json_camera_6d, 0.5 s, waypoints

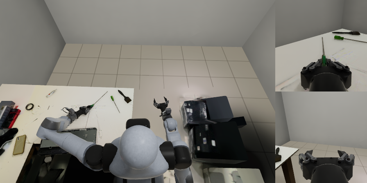R 193 56 1333, -17 -67 73, 98 -15 9, 90. L -437 139 1423, 56 -36 74, 79 51 -35, 15. Camera 1266, -1 -55 -83
{"right": {"position": [0.193, 0.056, 1.333], "rotation": [-0.049, -0.729, -0.683, 0.984, -0.152, 0.092], "gripper": 0.090}, "left": {"position": [-0.437, 0.139, 1.423], "rotation": [0.256, -0.778, -0.574, 0.786, 0.513, -0.345], "gripper": 0.015}}

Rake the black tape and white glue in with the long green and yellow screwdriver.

{"right": {"position": [0.193, 0.056, 1.333], "rotation": [-0.049, -0.729, -0.683, 0.984, -0.152, 0.092], "gripper": 0.090}, "left": {"position": [-0.435, 0.134, 1.412], "rotation": [0.259, -0.777, -0.574, 0.780, 0.519, -0.351], "gripper": 0.000}}
